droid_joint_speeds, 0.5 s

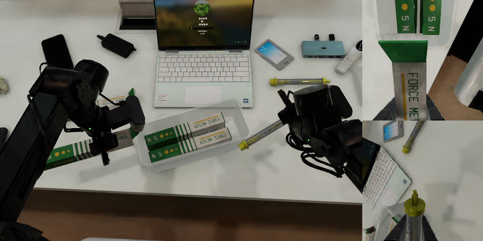R joints 22 81 63 -35 7 73, 359 -186 153, 59 9 -80, -64 -55 -54, 17. L joints -12 94 90 -84 4 57, 289 237 164, 1 -9 -100, -93 -37 2, 32. Camera 3 4 850, 45 9 -89, 5 -100 -7

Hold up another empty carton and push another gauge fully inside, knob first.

[0.13, -0.26, -0.40, 0.43, 0.13, 0.21, 0.96, -0.34, 0.11, 0.17, -0.01, 0.03, -0.04, 0.69]
